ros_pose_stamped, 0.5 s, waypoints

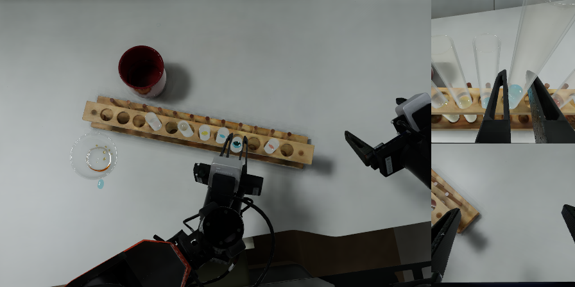R 313 -251 169, 70 33 -63, 42 -91 -1, 94. L 309 -29 145, 92 -34 -19, -33 -94 7, 17. Camera 178 23 935, 17 -2 -99, -12 -99 0
right_pose: {position: {x: 0.3128, y: -0.2511, z: 0.1685}, orientation: {x: -0.881, y: -0.193, z: -0.420, w: 0.097}}
right_gripper: {position: 0.0942}
left_pose: {position: {x: 0.3089, y: -0.0291, z: 0.1449}, orientation: {x: 0.764, y: -0.109, z: 0.622, w: 0.133}}
left_gripper: {position: 0.0171}

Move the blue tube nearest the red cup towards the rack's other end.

right_pose: {position: {x: 0.3128, y: -0.2511, z: 0.1686}, orientation: {x: -0.881, y: -0.194, z: -0.421, w: 0.096}}
right_gripper: {position: 0.0948}
left_pose: {position: {x: 0.3200, y: -0.0320, z: 0.1067}, orientation: {x: 0.804, y: -0.116, z: 0.570, w: 0.124}}
left_gripper: {position: 0.0026}
